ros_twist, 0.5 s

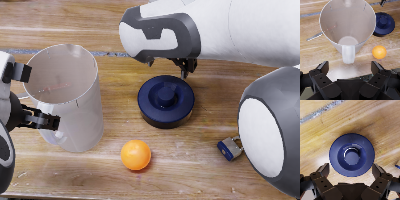R 588 -39 158, 2 -2 -100, -43 -90 1, 85. L 354 217 295, 46 -12 -88, -22 -98 2, 85. Camera 7 -21 885, 56 2 -83, 4 -100 0

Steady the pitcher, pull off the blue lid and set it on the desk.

right_twist: {linear: {x: -0.001, y: 0.001, z: 0.000}, angular: {x: -0.01, y: 0.00, z: 0.00}}
right_gripper: {position: 0.085}
left_twist: {linear: {x: 0.000, y: 0.000, z: 0.000}, angular: {x: -0.01, y: 0.00, z: 0.01}}
left_gripper: {position: 0.085}
